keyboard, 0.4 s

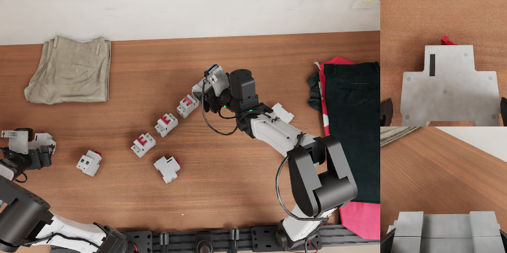R 38 771 434, -60 48 63, 72 -1 69, 76. L -515 868 258, -1 77 64, 100 -1 3, 90. Camera 904, -1 93 36, 100 1 0

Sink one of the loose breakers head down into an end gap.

R> a11 f13 w12 i1 q1 x11 L> f7 w3
